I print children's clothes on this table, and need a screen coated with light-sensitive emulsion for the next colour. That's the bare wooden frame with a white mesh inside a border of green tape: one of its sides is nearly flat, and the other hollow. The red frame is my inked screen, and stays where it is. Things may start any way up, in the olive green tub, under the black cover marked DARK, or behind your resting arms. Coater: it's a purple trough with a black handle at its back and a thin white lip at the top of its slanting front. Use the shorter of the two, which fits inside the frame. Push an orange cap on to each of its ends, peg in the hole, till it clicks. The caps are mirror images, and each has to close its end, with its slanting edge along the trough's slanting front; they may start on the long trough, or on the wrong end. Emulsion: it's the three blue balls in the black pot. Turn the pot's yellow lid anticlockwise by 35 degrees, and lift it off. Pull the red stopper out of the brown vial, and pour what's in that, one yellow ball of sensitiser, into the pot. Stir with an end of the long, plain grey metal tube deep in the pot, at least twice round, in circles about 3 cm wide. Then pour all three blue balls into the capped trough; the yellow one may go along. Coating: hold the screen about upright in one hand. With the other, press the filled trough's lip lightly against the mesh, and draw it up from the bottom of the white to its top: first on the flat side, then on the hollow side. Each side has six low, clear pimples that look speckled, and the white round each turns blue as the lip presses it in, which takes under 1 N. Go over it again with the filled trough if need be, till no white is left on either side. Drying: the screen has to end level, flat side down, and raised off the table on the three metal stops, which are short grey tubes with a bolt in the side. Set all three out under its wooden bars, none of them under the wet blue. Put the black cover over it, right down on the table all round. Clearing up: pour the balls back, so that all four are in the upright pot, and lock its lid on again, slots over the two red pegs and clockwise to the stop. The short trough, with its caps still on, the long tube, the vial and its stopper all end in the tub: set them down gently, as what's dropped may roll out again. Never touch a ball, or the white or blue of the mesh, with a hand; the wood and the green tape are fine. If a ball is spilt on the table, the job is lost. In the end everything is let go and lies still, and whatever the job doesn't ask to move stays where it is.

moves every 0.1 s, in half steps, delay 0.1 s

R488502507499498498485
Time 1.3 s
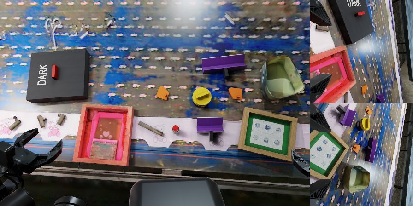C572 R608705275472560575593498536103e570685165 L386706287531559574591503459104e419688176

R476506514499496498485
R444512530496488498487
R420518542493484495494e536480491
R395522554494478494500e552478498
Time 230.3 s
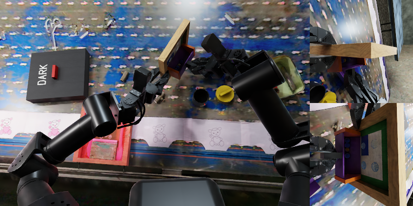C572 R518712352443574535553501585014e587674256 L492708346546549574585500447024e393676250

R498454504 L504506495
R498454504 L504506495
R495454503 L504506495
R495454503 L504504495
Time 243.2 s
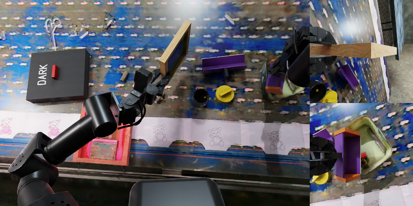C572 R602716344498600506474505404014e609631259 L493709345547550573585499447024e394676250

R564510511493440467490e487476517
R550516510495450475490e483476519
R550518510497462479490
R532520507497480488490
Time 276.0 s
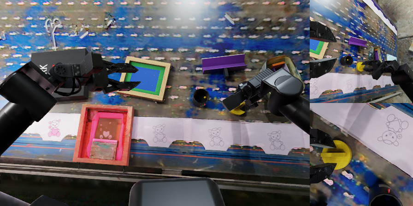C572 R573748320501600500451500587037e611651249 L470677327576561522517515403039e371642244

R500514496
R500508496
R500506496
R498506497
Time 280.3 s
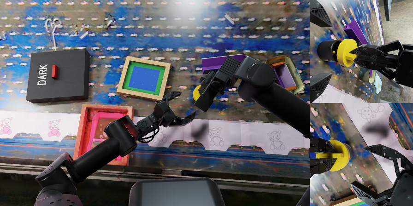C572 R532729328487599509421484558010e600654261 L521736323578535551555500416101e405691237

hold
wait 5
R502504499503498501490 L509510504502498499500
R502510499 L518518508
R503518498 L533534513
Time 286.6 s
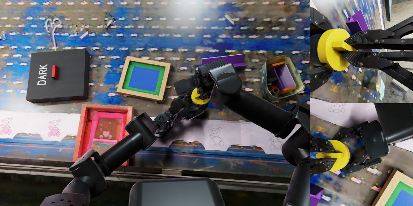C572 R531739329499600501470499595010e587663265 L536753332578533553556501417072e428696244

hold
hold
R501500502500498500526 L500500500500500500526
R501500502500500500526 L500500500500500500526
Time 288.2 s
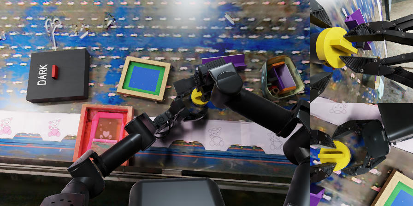C572 R531737329500600501470499595034e588662266 L535750331578533553556500417097e426696243

R499446503 L456462479
R499452503 L450460478
R499468503e508472509 L430466487498492501500
R499482503e506474510 L415470496498488501500
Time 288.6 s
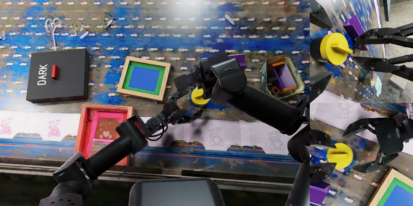C572 R531727329499600501470499595034e589658267 L527742327578533554557500418097e414694239

R504492502 L393480507498484504500
L377486516496480505500
L369490521496478505500e439478450
L367492522498478504500e446478446
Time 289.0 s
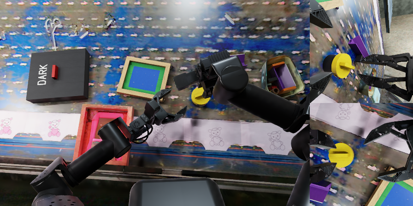C572 R531726329500600501470499595034e590655268 L507737329571535562566499425097e400689233

Re501484506 L366494520495478503500
Re502480508 L366492520496478505500
R502498503 L367488522498478504500
L368490519496478505500e456466461
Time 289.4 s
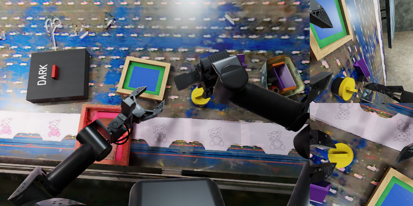C572 R531726329499600501470499595034e590653269 L481734334560537571577497436097e390683225

L366490520496478505500e462466462
L368490519495478503500
L368490519496478505500
L367486522498478504500
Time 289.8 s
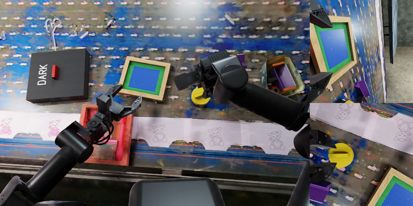C572 R531726329500600501470499595034e591652269 L455731338548540578586497449097e382676219

Re501486506 L369488521498478504500e474466476
Re501484506 L366492520496476505500e480472477
R504496502 L367492517493476504500
L366492520494478506500
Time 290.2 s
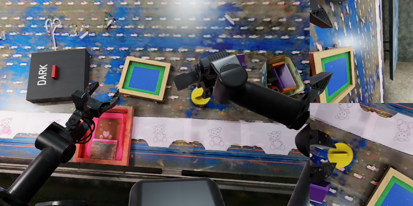C572 R531726329499600501470499595034e591651270 L429727343534542584593496464097e376669215

L365490523497478506500
L367488522496478505500e493484488
L366486520496478505500e496492489
L367484522497476502500
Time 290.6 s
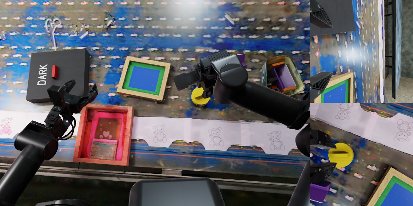C572 R531726329500600501470499595034e591651270 L403725347520546587598498478097e373663213

L369488521497476502500
L369484521498478504500
L373486525498480504500
L378486529498480504500
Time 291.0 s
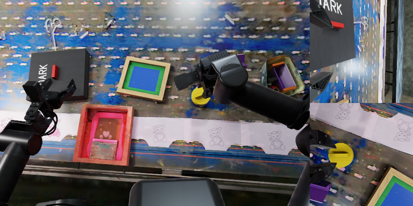C572 R531726329500600501470499595034e591650270 L377723351506548587600499494097e372661214

Re500488504 L406496534497484502500e511518531
Re500488504 L432508535498488501500e516528535
R502498503 L465510532502492499500
L485510525
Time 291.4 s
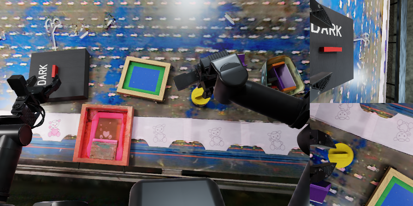C572 R531726329500600501470499595035e591649270 L360724356497551586600500504097e373664219

L495504515
L497500506
L498498504
hold
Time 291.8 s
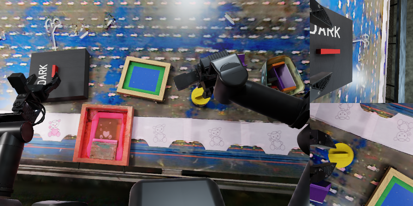C572 R531726329500600501470499595035e591649270 L359725359496550586600500504097e375665222

hold
hold
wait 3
L500502500500500500460
L503506501500500500460
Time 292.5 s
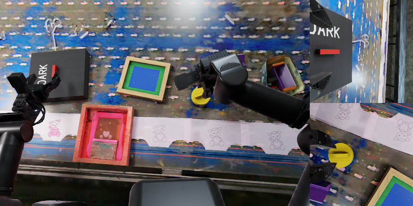C572 R531726329500600501470499595035e591649270 L359725359496550586600500505095e375666222

L504512502500500500460
L503514505502500499469
L504520514502500499482
L503528521500500500491
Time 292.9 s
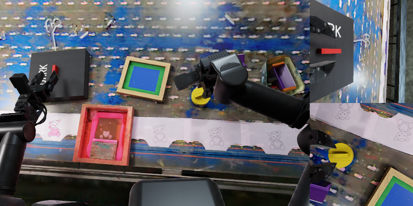C572 R531726329500600501470499595035e591649270 L359728359496550586600500504049e376668224

L502536531
L500538539
L501528534
L503512526
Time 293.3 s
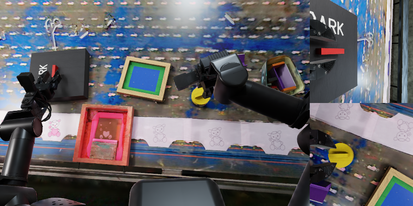C572 R531726329500600501470499595035e591649270 L359737364496551586600501504044e381672230

L499500514
L500498504
L498496501
hold
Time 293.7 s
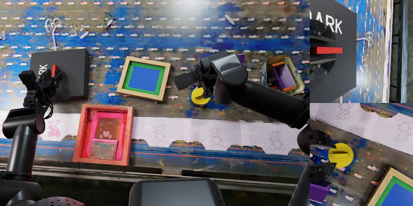C572 R531726329500600501470499595035e591649270 L360738367496550586600500504044e383674233

hold
L498498501502498499460
L498498501502498499460
L500502500500500500467
L501502497500500500487
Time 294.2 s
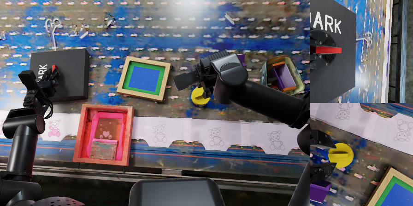C572 R531726329500600501470499595035e591649270 L360737367496550587600500505014e383674233

L499502498500500500487
L499502498498500501487
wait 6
L499494498
L500486500
L500464500
L498444501
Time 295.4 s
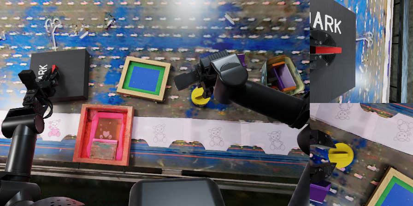C572 R531726329500600501470499595035e591649270 L360737366496551586600500505014e382673232

L497424506
L499420505
L521430504
L539442503505504501490
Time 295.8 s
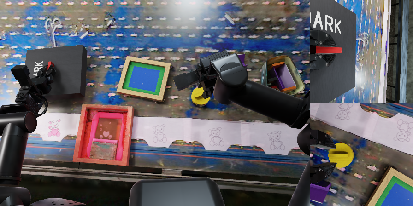C572 R531726329500600501470499595035e591649270 L361725366496552586600500505014e377668229

L571462498504508500490
L586476497503508501490
L601482495502510499490e514526485
L604484495503508498490e518532487
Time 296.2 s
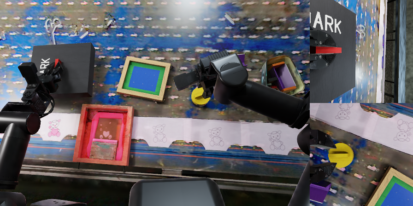C572 R531726329500600501470499595035e591649270 L375720365499551586600501501014e376667226

L607482498505506497490
L609486497503508498490
L609486497502510496490
L610482499503510498490
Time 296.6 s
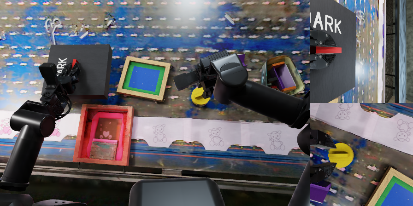C572 R531726329500600501470499595035e591649270 L396719363503552586600501496014e379672225

L608478500505508497490e530536508
L609478501505508497490e536540509
L609478501504508495490
L609474501505508497490
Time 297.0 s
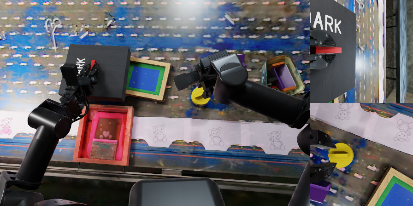C572 R531726329500600501470499595035e591649270 L417719361508552585599501490014e385678226

L609476501505508497490
L611476500505510497490
L609476501503510498490
L609476501503508498490e555538523
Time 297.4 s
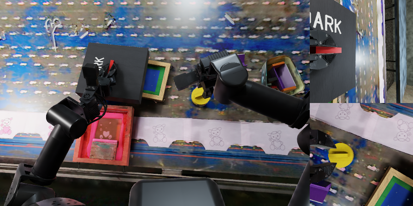C572 R531726329500600501470499595035e591649270 L438718359513552584599501484014e391683230

L609476501505508497490e561540522
L611478500505508493490
L589490502504506495490
L571500503502504496490
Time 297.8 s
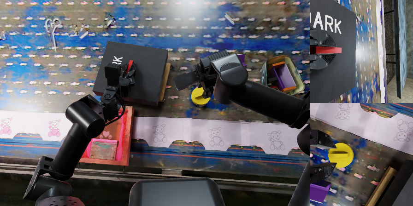C572 R531726329500600501470499595035e591649270 L458717358518551584598501478014e401689234

L541506504
L522506506
L505498509
L506492506
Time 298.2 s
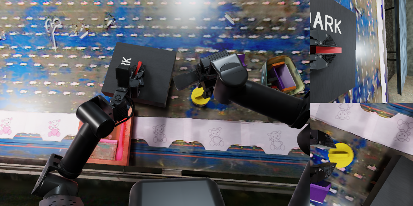C572 R531726329500600501470499595035e591649270 L465721358519552583597501477014e405691236

L503488505
L501488506
L501488506
L501488506
L501488506
L501488506
L500492504
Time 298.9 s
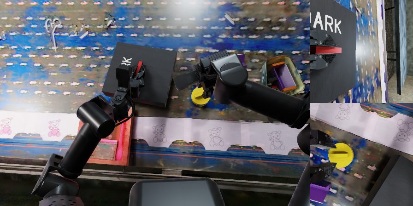C572 R531726329500600501470499595035e591649270 L465720358520551584597500477014e405691236

L502494503
L501496502
L501496502
L501496502
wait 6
L500514500
L500528500
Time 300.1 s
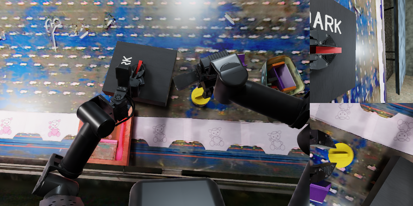C572 R531726329500600501470499595035e591649270 L466719359520550584597500477014e405691236

L501560497
L501580495
L500580493
L502570492
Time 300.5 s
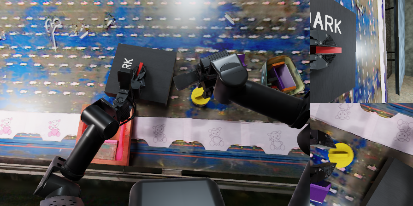C572 R531726329500600501470499595035e591649270 L465729360520549585597500477014e407692234

L501544495
L500528493
L500512496e506506490
L500510496e507506492
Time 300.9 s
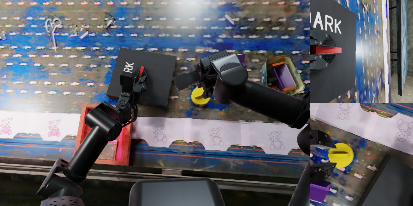C572 R531726329500600501470499595035e591649270 L466735359520550584597500477014e408693233

L501508495
L500506496
L500506496
L501506497
L501506497
L501506497
L500506496
L500506496
L501506497
L501504497
L501504497
L501504497
L499504498
L499504498500502500526
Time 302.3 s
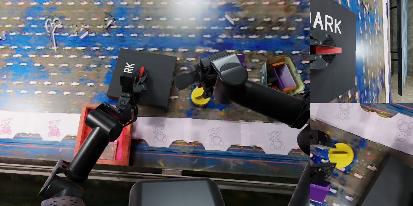C572 R531726329500600501470499595035e591649270 L466736359520550584597500477014e409694232

L501504497500502500526
L496506498501500502522
L495508496499500503509
L499510494
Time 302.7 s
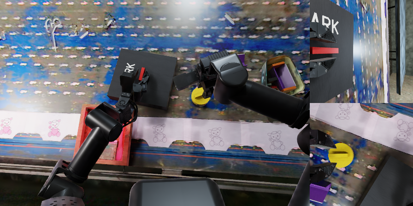C572 R531726329500600501470499595035e591649270 L466735360520549585597500477038e409694232

L499512494
L499510494
L497510495
L497510495
L497510495
L497502490
L495496484
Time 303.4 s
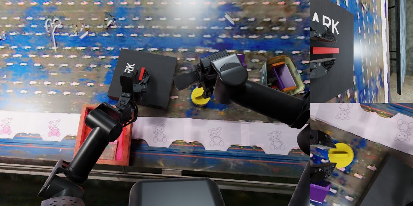C572 R531726329500600501470499595035e591649270 L466735359520549585597500477039e408694232

L492478474
L488466468
L490460471
L490462475
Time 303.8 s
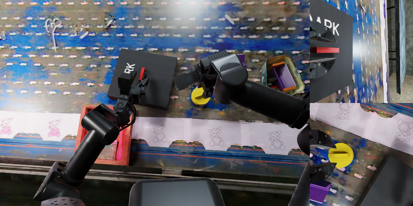C572 R531726329500600501470499595035e591649270 L465729355520549585597500477039e406693230

L494476485
L495488491
L497500495
L496502498
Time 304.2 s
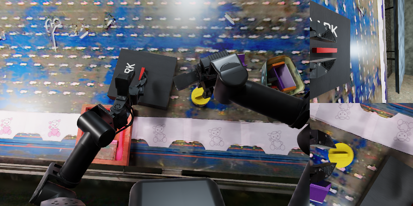C572 R531726329500600501470499595035e591649270 L465724352520549585597500477039e403692228

L498506497
L498506497
L498504497
L498504497
L498506497
L496506498
L496506498
L499506498
L499506498
L499506498
L499506498
L499506498
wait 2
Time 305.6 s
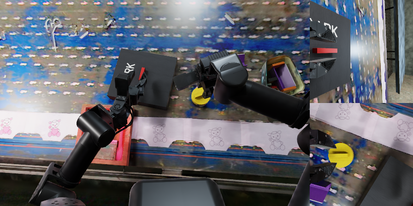C572 R531726329500600501470499595035e591649270 L464724352520549585597500477039e403692228

hold
hold
hold
hold
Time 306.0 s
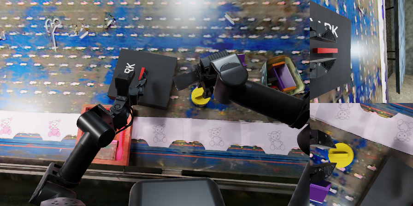C572 R531726329500600501470499595035e591649270 L464724352520550584597500477039e403692228

hold
hold
hold
hold
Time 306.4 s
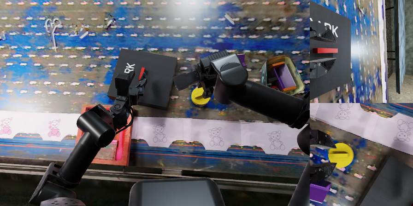C572 R531726329500600501470499595035e591649270 L464724352520550584597500477039e403692228

done
